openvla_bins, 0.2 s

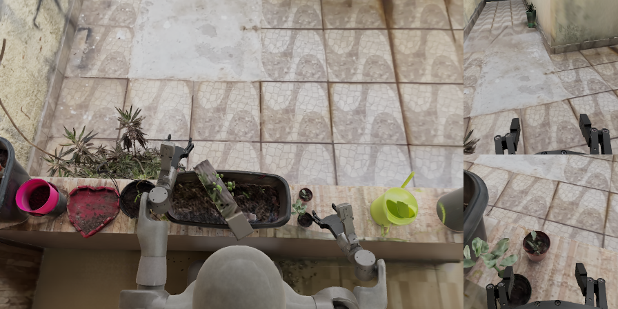R 339 206 1242, -25 -52 81, 95 -30 10, 71. L -191 -52 1247, 16 -80 58, 99 16 -5, 71. Camera 1398, 1 -37 -93

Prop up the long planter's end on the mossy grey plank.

126 142 130 123 127 126 255 128 128 128 128 128 128 255
